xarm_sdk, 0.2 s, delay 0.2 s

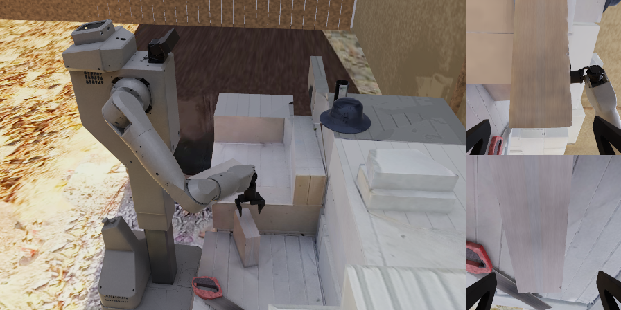R 488 -52 258, 4 -16 -99, 94 33 -2, 90. L 76 185 223, 99 -16 3, -2 3 100, 90. Camera 580 -1529 1608, -10 82 -56, 99 12 0
right.set_servo_cartesian([488.1, -52.4, 257.6, -179.0, 9.7, 109.6])
right.set_gripper_position(850)
left.set_servo_cartesian([76.0, 185.3, 223.1, 88.4, 1.2, 80.7])
left.set_gripper_position(847)

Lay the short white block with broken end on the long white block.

right.set_servo_cartesian([479.5, -50.4, 256.0, -177.6, 9.2, 110.4])
left.set_servo_cartesian([74.9, 186.0, 222.9, 88.5, 1.2, 80.8])
left.set_gripper_position(850)
